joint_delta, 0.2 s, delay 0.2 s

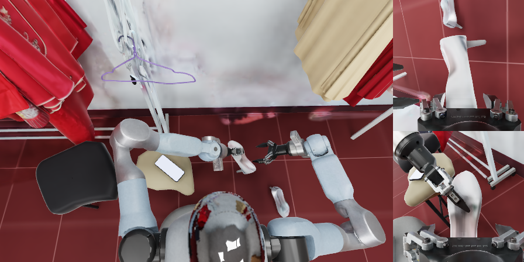R joints -54 26 16 89 34 -26 -73, 385 -260 524, 8 78 -62, 85 -38 -37, 103. L joints 146 78 -85 -99 17 7 21, 408 -182 481, 20 -57 -80, 12 82 -56, 68. Camera 52 47 1631, 39 -1 -92, -3 -100 0

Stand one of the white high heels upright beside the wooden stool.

R507509496492508498492501 L487492499488496495517460
